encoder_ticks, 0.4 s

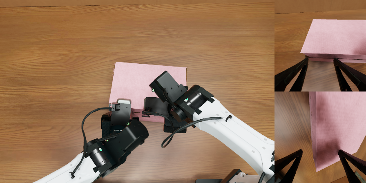R joints 40 87 62 -55 9 -47, 249 -82 123, 26 -1 -97, 96 -8 26, 88. L joints -54 67 29 -15 -36 -36, 240 82 115, 77 -6 -64, -9 -100 -2, 60. Camera 23 42 902, 35 -1 -94, -3 -100 0
2504,3036,2758,1424,2154,1509,88,1431,2815,2382,1880,1638,1634,60

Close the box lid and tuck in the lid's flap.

2504,3036,2758,1425,2154,1509,88,1450,2830,2396,1896,1661,1661,60
